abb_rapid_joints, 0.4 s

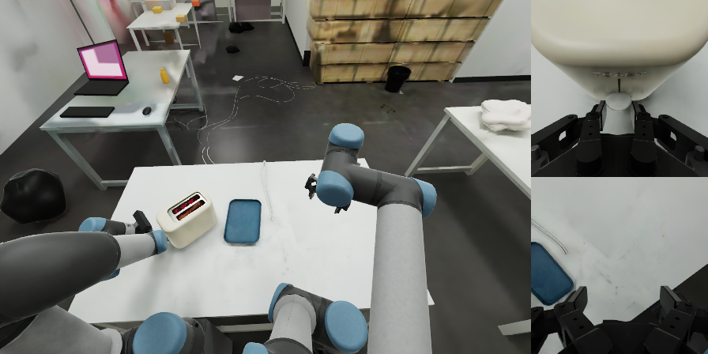R joints -203 -118 115 -89 -90 18, 327 -242 352, 2 -1 -100, -65 -76 -1, 85. L joints -161 -81 141 -161 -116 67, 370 404 83, 30 -36 -88, -77 -63 0, 30. Camera -85 -33 973, 66 -3 -75, -5 -100 -1
T_ROB_R: MoveAbsJ [-203.2,-117.7,115.4,-88.8,-89.8,17.7], vmax, fine, tool0;
T_ROB_R: g_MoveTo 85.0;
T_ROB_L: MoveAbsJ [-161.2,-81.2,141.3,-160.6,-116.0,67.2], vmax, fine, tool0;
T_ROB_L: g_MoveTo 30.4;

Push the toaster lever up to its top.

T_ROB_L: MoveAbsJ [-161.2,-86.9,139.6,-153.3,-116.0,67.2], vmax, fine, tool0;
T_ROB_L: g_MoveTo 20.0;
